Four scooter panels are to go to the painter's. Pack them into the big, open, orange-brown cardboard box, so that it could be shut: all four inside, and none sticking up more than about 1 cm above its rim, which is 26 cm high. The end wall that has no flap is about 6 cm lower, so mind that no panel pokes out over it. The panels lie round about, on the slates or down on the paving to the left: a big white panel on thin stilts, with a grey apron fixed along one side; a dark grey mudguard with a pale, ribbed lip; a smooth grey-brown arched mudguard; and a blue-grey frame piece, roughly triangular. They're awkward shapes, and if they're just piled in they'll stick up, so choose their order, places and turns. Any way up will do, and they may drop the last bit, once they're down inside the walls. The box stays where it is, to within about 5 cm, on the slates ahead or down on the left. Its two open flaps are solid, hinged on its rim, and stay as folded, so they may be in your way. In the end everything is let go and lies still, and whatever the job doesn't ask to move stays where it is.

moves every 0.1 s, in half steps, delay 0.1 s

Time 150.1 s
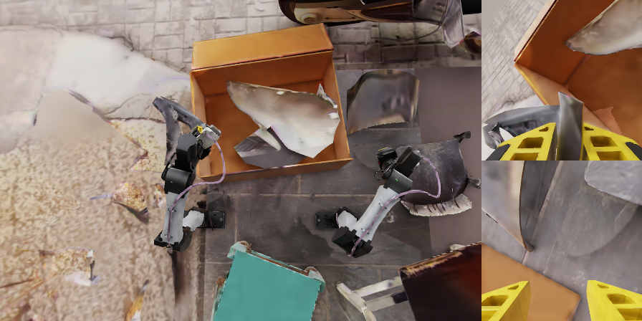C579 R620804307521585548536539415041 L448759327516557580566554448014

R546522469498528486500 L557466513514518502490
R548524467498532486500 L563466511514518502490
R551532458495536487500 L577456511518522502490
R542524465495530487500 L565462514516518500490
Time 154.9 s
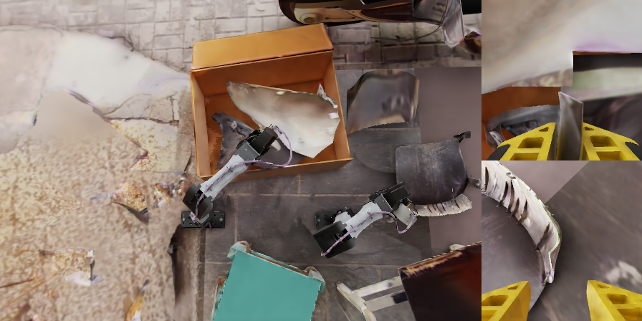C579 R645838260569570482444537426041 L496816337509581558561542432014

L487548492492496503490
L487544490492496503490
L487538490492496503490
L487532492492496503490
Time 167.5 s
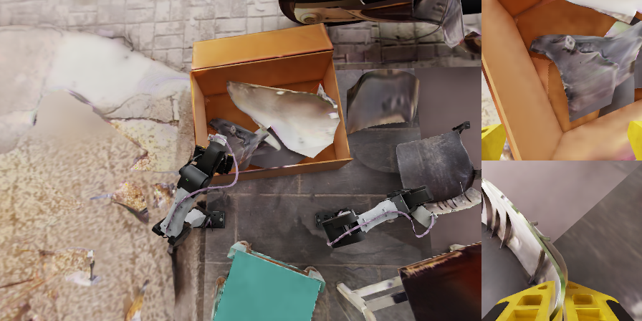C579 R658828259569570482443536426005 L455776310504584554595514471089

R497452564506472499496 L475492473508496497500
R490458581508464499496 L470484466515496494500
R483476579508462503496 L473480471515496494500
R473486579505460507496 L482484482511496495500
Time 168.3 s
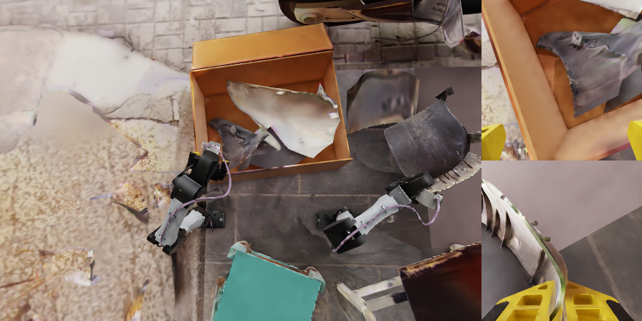C579 R657816281574567510470546416005 L450775305504581558595514474089

R466482583506458503496 L498492500
R460482584506458503496 L498492498
R458484584506456503496 L498494498
R456486581504458500496 L498496498
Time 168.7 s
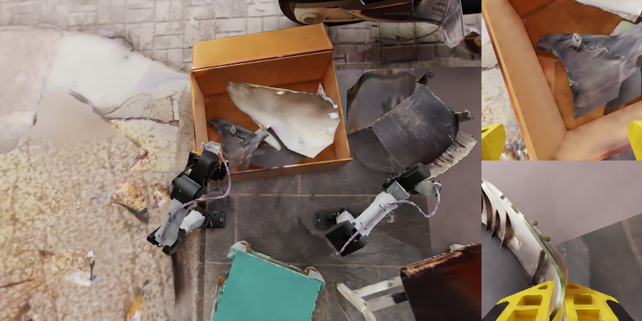C579 R653812293572565526486549414005 L450774305504581559596514474089

R452484583504456500496
R450480585504456498496
R450478585506456499496
R448478584506456499496
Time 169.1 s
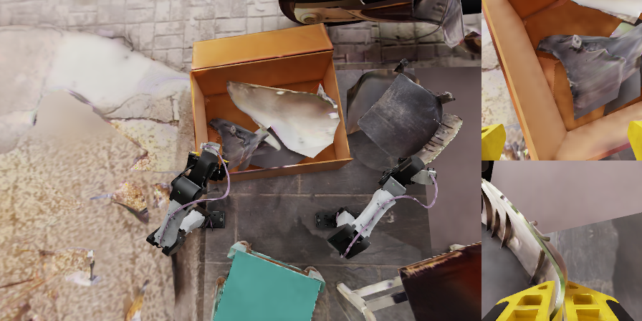C579 R646808305566563540503551414005 L450774304505580560596514474089

R444478584504456498496
R442478584504456498496
R436476583504456496496
R434476579504456496496
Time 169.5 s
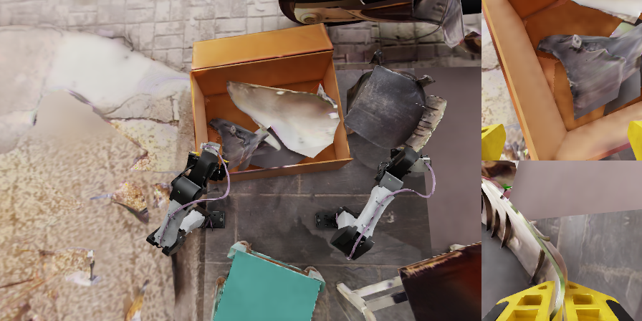C579 R638804316559561553520553417005 L450774304505580560596514474089

R430476578504456496496
R429476576503456494496
R427474574503456494496
R423474572503454494496
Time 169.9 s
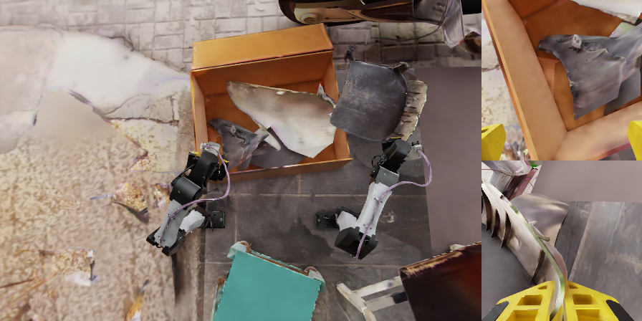C579 R628800327550558564537553423005 L450774304505580559596514474089

R444484552502466496496
R442484550502466496496
R435484553503464494496
R422480561501460492496
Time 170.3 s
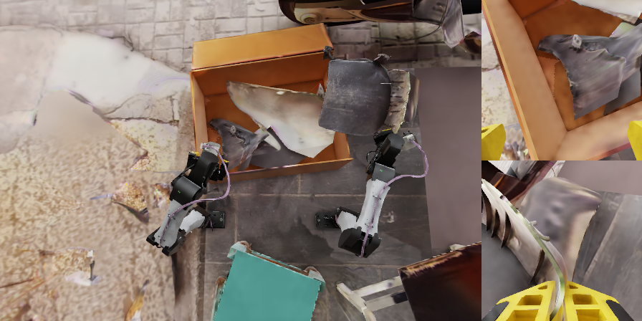C579 R620797334542556571549552430005 L450774304505580559596514474089

R438486549501466494496
R436486547503466494496
R432486546501464492496
R423482553501460490496
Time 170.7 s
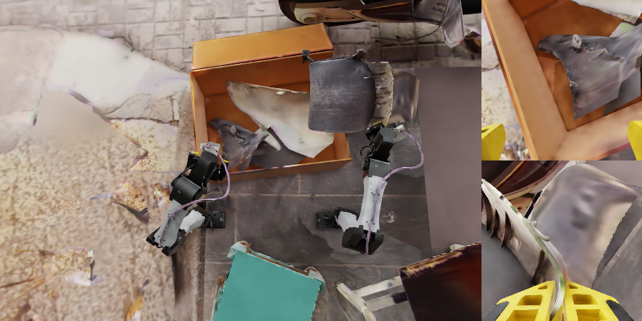C579 R611794340533555577560550438005 L450774304505580559596514474089

R413480558501456488496
R411482558503454488496
R418486551503458488496
R415490552501454488496
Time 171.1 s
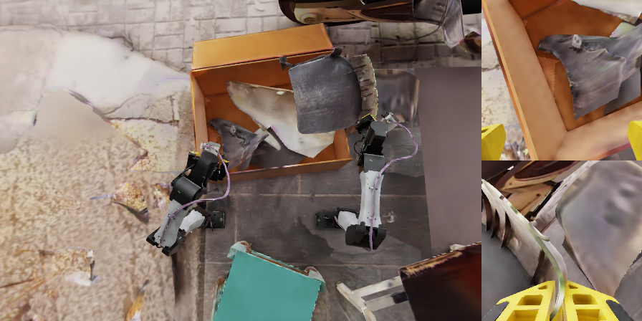C579 R599791348522552582574546451005 L450774304505580559596514474089

R413490554502452486496
R422492547502456486496
R416494549502454486496
R412496550502452484496
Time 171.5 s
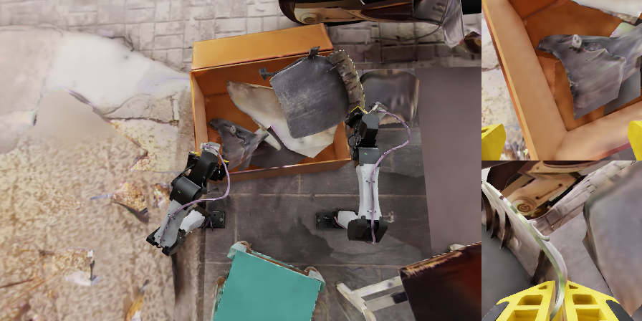C579 R590789355511551585585540465005 L450774304505580559596514474089

R422498543501456488496
R416504545501454488496
R412508544499450488496
R419506539499456490496
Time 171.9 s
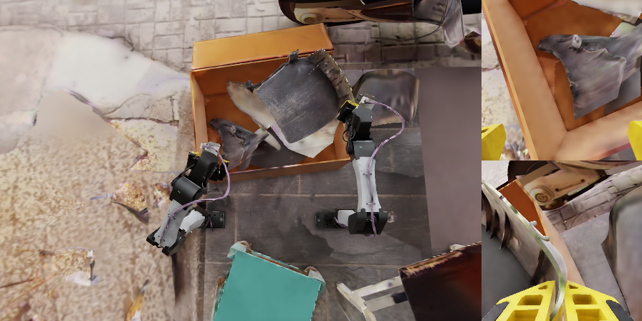C579 R580788362501550587592533480005 L450774304505580559596514474089

R411510538497452490496
R405514535495450491496
R412516532495452493496
R404528525491450495496
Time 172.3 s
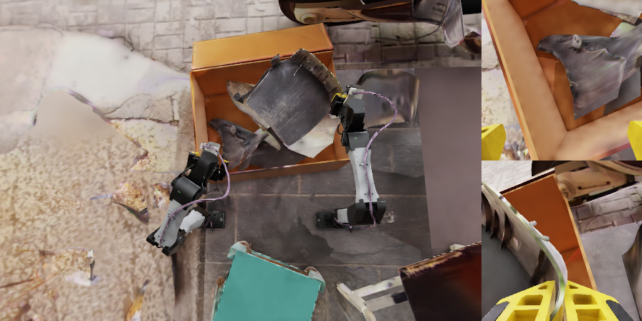C579 R570786370488549586596527498005 L450774304505580559596514474089

R399538518485448494496
R402538515482452496496
R395544506480450498496
R392552497476448499496
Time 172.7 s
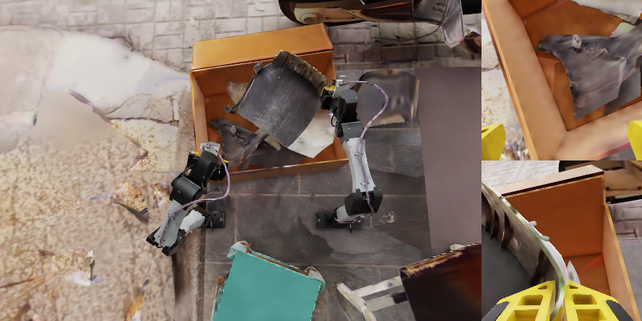C579 R558787376475550583596523515005 L450774304505580559596514474089

R396554494474450501496
R393560487470450500496
R390566479468450502496
R393568471468450502496
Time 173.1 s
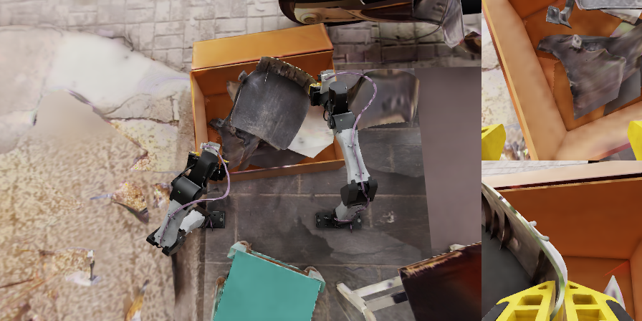C579 R545788380463554575593522531005 L450774304505580559596514474089

R392578463465450504496
R394586457463450506496
R394590455461452506496
R421578456465460506496
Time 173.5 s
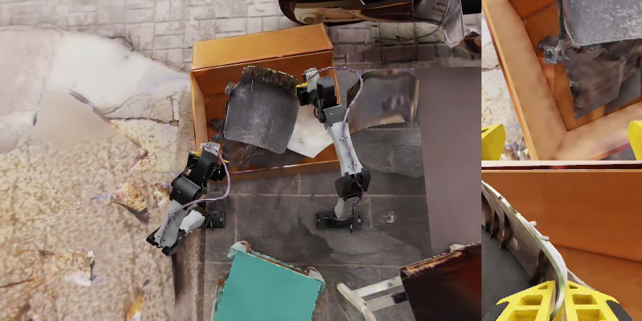C579 R532794380451559564586524544005 L450774305505580559596514474089

R443588455467468504496
R461596453471474505496
R465602456473476505496
R471606458473478505496
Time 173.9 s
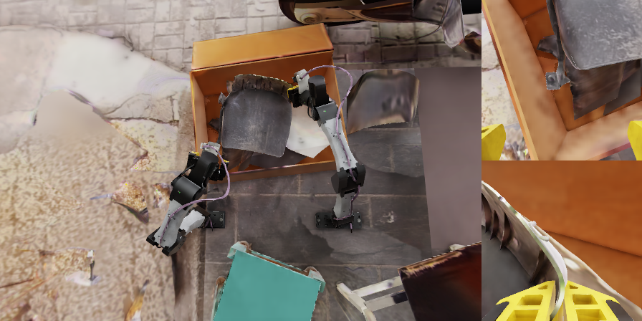C579 R526801379447562558583526549005 L450774305505580559596514474089

R472580461475480505496
R472566464479480508496
R472566464481482508496
R472576461479482508496
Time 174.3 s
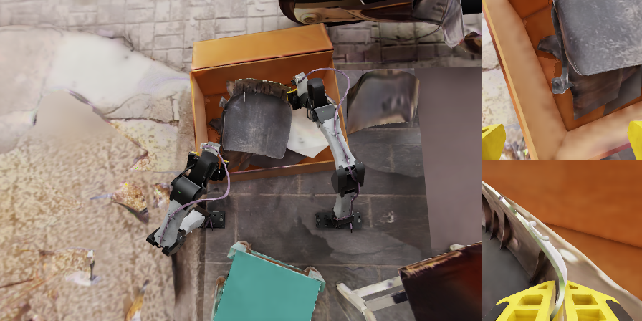C579 R526805379446562557583526550005 L450774305505580559596514474089

R475580459475482505496
R475568459477482505496
R474562461479482508496
R475568459479482508496
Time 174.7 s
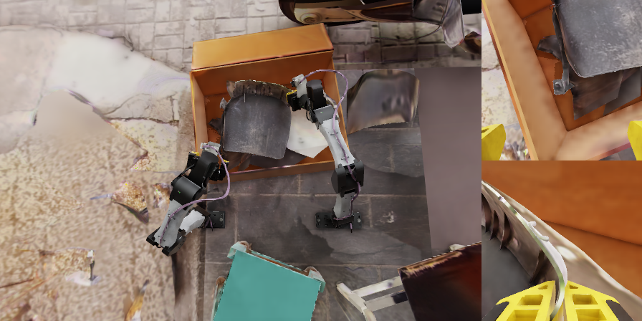C579 R526809379446562557583526550005 L450774305505580559596514474089

R475570457477482505496
R477562457477482505496
R481556459477484503496
R481556459477484503496
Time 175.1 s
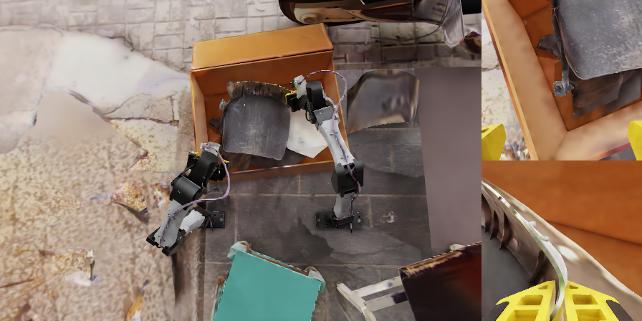C579 R525811379445561557582527551005 L450774305505580559596514474089

R481558457475484503496
R481558457475484503496
R481558457475484503496
R483554460478486501496
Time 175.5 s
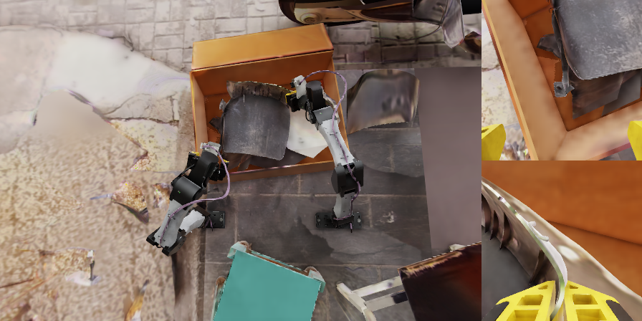C579 R525812378444562555581528551005 L450774305505580559596514474089

R484544466482488502496
R487528474486490502496
R492514485492492501496
R497502494
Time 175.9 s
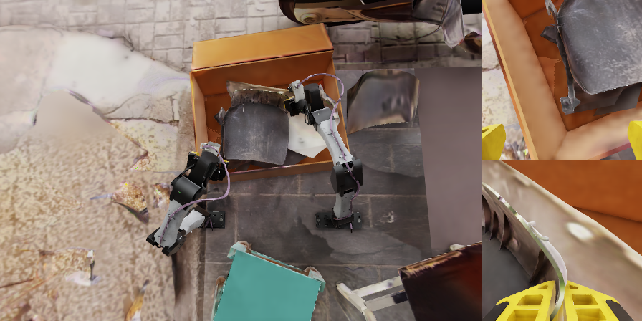C579 R523818374441566547579533552005 L450774305505580559596514474089

R500494498
R502490502
R502490504
R502490504
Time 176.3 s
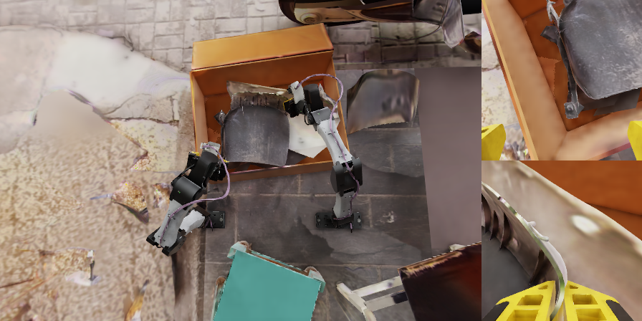C579 R523819373441567545578533553005 L450774305505580559596514474089

R502490504
R502490504
R502490504
R502490504
R502492504
R500494502
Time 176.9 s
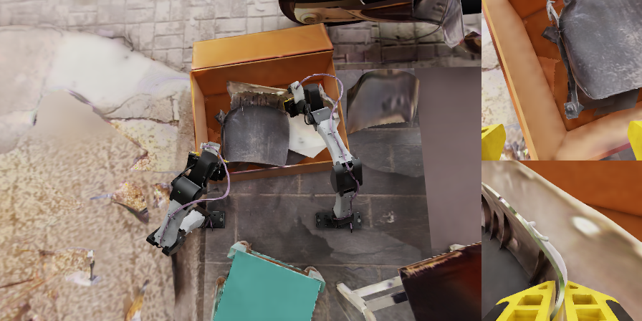C579 R523818373440566545578533553005 L450774305505580559596514474089

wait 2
R506496503500504502496
R512494503498506504496
R510496501498506502496
R508496501
R508496501
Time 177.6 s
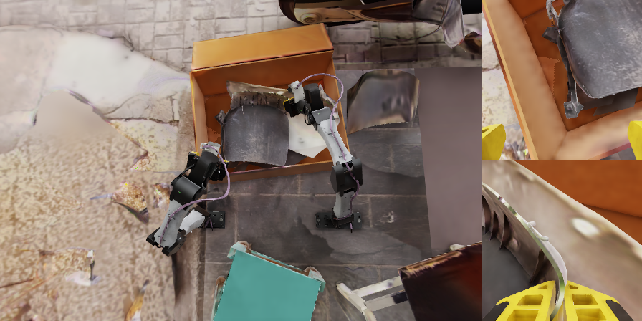C579 R523818373441566546578533553005 L450774305505580559596514474089

R508496501
R508496501500504502540
R508496501500504502540
R510498503502504498534
